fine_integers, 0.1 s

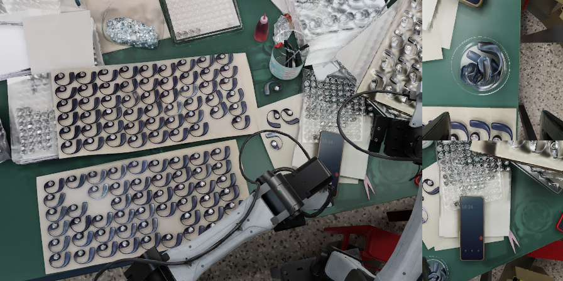R 234 -394 309, 44 -18 -88, -38 -93 0, 98. L 168 -173 147, 6 -24 -97, -100 -2 -6, 65. Camera 62 19 1049, 30 -6 -95, -20 -98 0
23442,-39421,30850,29034,-5686,7291,9820,16821,-17253,14716,21284,-21059,3198,6523

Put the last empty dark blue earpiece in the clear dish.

23443,-39420,30852,29044,-5662,7294,9820,16353,-15902,16029,21251,-20994,3391,9817
